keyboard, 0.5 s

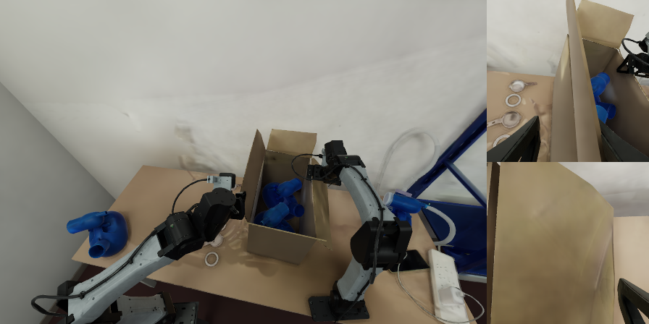R 318 657 522, -1 88 47, 98 11 -17, 92. L -38 499 337, 34 44 83, 94 -25 -25, 45. Camera 880, -2 72 69, 100 3 0

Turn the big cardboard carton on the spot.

R> d10 f2 s49 k4 e14 j6 x1 L> a18 r3 w54 i1 e10 j1
